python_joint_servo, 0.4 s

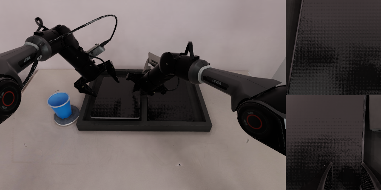R joints 29 132 -109 15 39 25, 489 24 61, 39 44 -81, 1 -88 -48, 29. L joints -6 129 -112 -29 66 -17, 490 142 79, 14 -43 -89, 30 -84 45, 94. Camera 10 11 512, 71 0 -70, 0 -100 1
right.servo_j([0.499, 2.311, -1.897, 0.268, 0.678, 0.439])
right.gripper.move(0.029)
left.servo_j([-0.111, 2.249, -1.949, -0.500, 1.160, -0.293])
left.gripper.move(0.094)

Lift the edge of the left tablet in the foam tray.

right.servo_j([0.537, 2.284, -1.797, 0.319, 0.554, 0.402])
left.servo_j([-0.144, 2.215, -1.833, -0.548, 1.042, -0.258])
left.gripper.move(0.093)
